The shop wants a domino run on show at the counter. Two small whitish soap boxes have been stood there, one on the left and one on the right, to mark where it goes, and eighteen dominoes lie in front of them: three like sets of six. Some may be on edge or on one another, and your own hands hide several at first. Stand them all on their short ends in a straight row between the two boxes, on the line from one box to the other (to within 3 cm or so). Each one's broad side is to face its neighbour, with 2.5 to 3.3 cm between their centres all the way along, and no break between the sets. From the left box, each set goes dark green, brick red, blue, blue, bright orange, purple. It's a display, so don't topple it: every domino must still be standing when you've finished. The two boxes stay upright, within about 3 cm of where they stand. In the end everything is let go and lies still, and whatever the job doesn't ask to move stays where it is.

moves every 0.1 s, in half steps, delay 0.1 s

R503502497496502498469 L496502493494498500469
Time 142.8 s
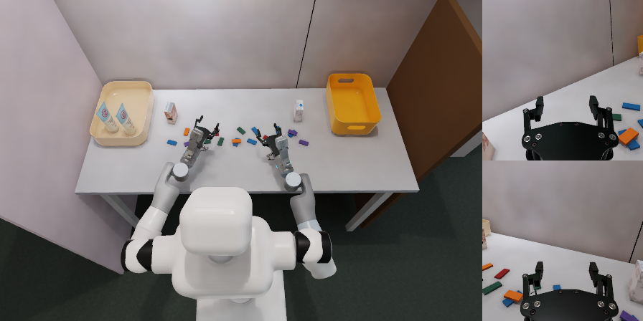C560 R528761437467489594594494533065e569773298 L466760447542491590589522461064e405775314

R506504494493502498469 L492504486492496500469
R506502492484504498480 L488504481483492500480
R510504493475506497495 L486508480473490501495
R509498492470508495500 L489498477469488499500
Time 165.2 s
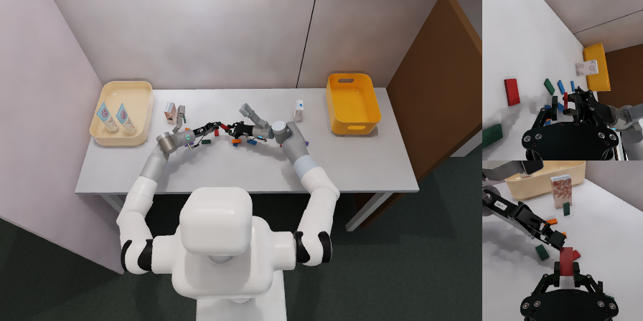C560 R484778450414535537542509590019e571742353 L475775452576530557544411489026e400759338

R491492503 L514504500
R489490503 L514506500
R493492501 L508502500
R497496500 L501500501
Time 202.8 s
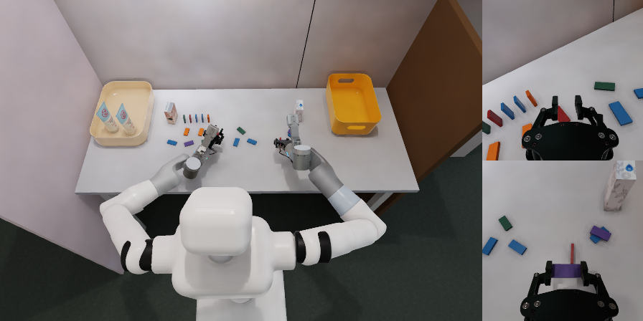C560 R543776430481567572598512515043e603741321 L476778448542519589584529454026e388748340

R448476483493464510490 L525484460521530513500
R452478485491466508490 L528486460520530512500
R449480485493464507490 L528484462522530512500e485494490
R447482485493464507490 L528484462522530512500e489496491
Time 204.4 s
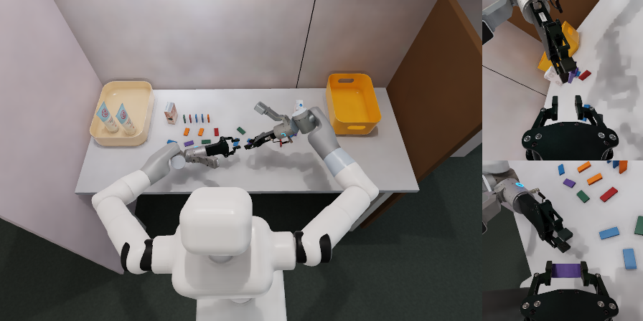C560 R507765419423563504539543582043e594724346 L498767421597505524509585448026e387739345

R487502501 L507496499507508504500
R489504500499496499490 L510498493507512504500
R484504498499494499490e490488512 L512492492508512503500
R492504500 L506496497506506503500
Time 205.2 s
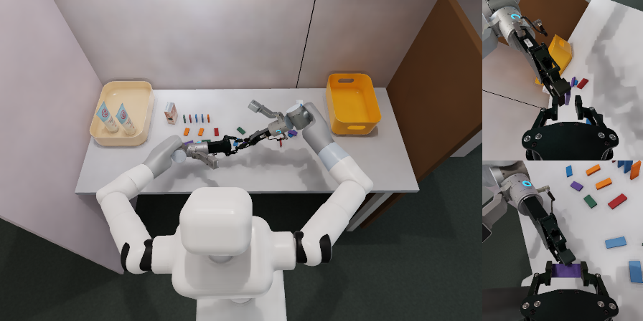C560 R502765419423563500535543583043e591722350 L501766419598507517502588453026e390737349

R499504499
hold
hold
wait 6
L500500500501502501475
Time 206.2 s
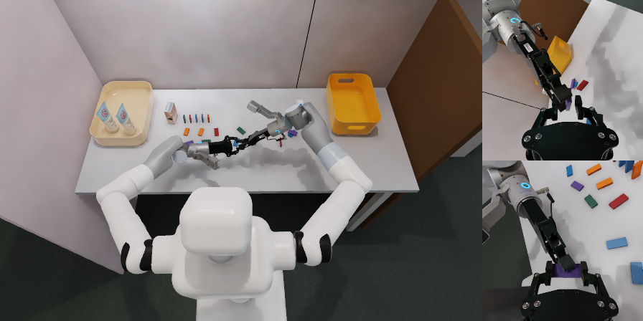C560 R502765419423563500535543583043e590722350 L501766419598507516502588453020e390737349

L501502499503502500475
L501500501503502500486
L501498501500500500495
R500500500500500500517 L501498501500500500495
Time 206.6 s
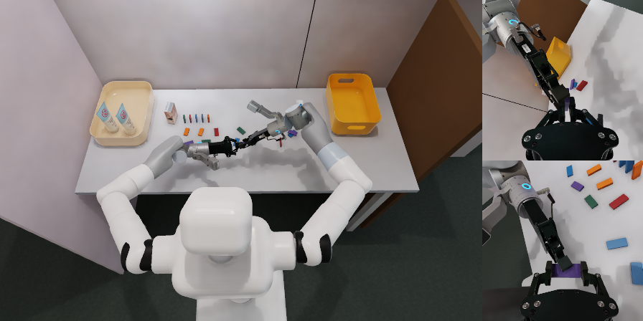C560 R502765419423563500535543583043e590722350 L501766419599507515501589454006e391737349

R500500500500500500517 L501498501500500500495
R504488504499500501514 L499506499
R507476507 L496514496
R511466514499502501500 L493520490503500500495
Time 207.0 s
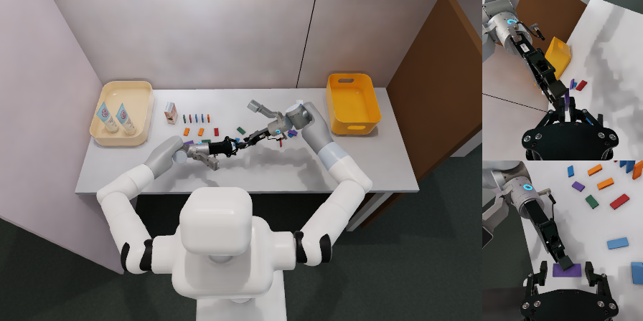C560 R503762420422563499535544583058e590721350 L501768418599507515501589455006e390738348

R512460516496502504500 L492520488506500500495
R514458514490504510500 L492516483510502499495
R515456510487506512500 L491512479514504498495
R516470493483508517468 L488504476518504496495
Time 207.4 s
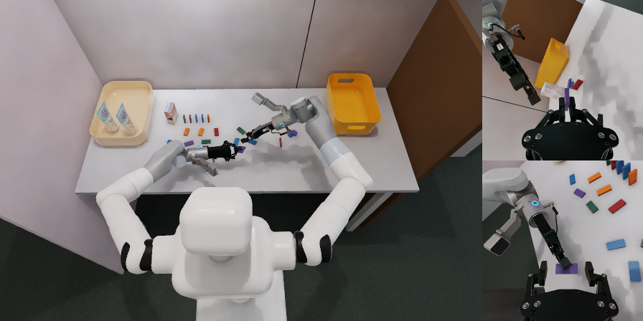C560 R505755421418556496533554577053e591719350 L499771414599505514501593463006e389740346

R516480479481510521468 L486498477523504498495
R513500473475512523480e526512472 L486486480528506498495
R506512475474512525500e520516475 L485478481533506497495
R503524480473510523500 L483468491536506494495
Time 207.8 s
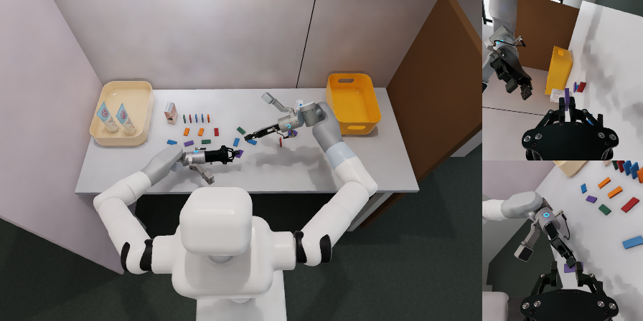C560 R507753417409542495529570566027e594722347 L497769410599501511501598482006e387741344

R499520482471510525500 L482464498537506495495
R495516486473512526500 L480464511535506497495
R493516487473512526500 L478466521535504497495
R489518488474510522500 L487472527533504497495
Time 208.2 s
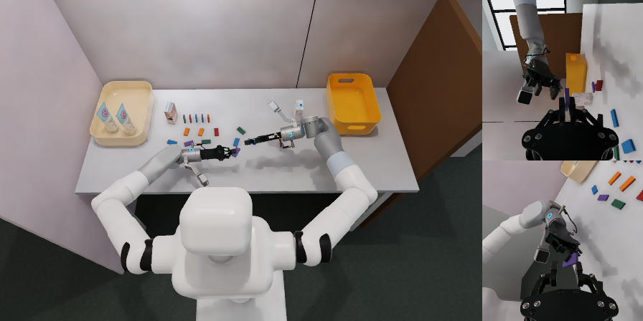C560 R505756413403523495518586548027e595728343 L493763410600496505503599509006e387741344

R486516491475510521500 L494478525527504496495
R480510494481508518500 L499486528523502498495
R479510498484506515500e494508500 L502494528518502499495
R486502500493502510500e497496506 L502496517510502499495
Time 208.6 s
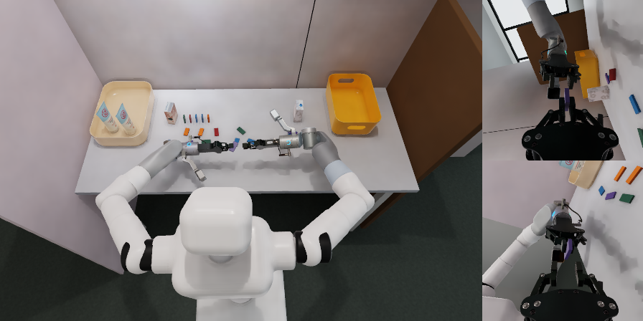C560 R502759412400508499508594533027e594733342 L492760415600494501506596527006e390740347

R489506503497502503500 L508498506
R487496507497502503500 L511498497503500500495
R484498504496502504500 L514498495506500500495
R490496504 L510498496
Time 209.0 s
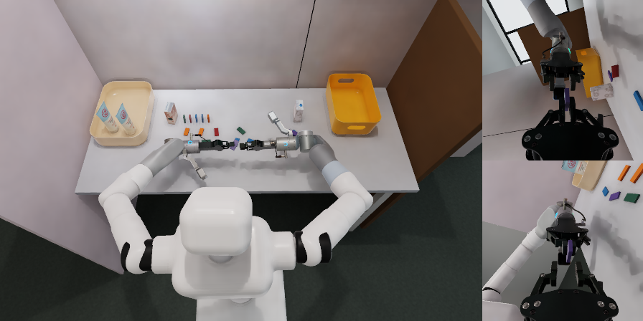C560 R499760412400507500507595530027e593733342 L493760415600494501506595530006e392740348

R491496505 L507496493
R488494508e494490511 L509494492
R487492507e495488513 L506492492
R493496504 L503494497
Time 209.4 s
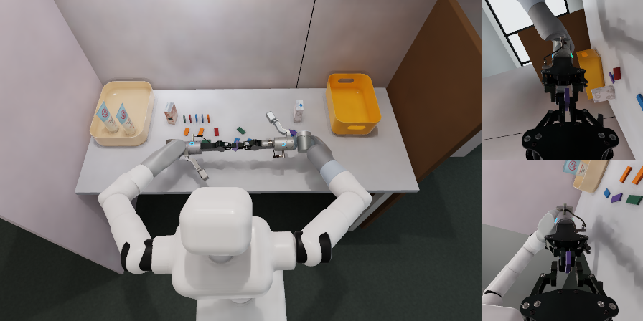C560 R497759413400506500506595530027e592733343 L495760413600494501505595530006e391740348

R497496503 L500496500
hold
hold
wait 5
R499500501500500500473
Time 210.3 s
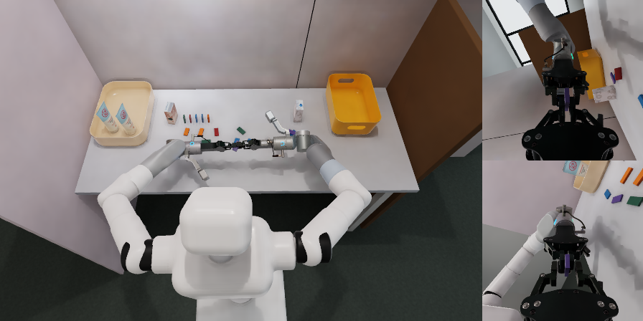C560 R497759414400506500506595530021e592733344 L495759413600494501506595530006e391740348

R498500504500498503473
R500500503500498503485
R500500503500500500495
R501500501500500500495 L500500500500502500519
